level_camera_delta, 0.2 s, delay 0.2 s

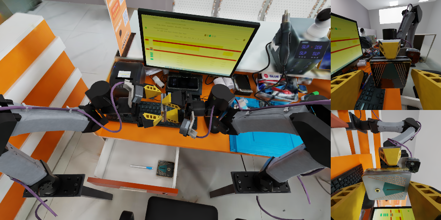R 4 488 298, -100 1 -2, -1 -100 1, 78. L -22 473 308, 100 -1 3, 3 1 -100, 92. Camera 707, 1 86 52, 100 -1 0

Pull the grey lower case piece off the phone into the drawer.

R500500500500500500486 L505515498498501503501
